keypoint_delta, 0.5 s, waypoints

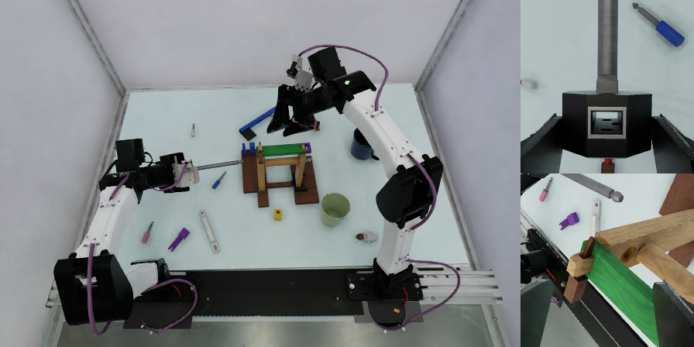R 29 700 540, -74 65 19, 67 67 33, 59. L -236 812 482, 65 57 50, 14 56 -82, 50. Camera 961, -2 87 50, 100 3 0

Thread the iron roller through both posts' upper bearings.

R500500500497497499503503502 L517482492510449544527487467
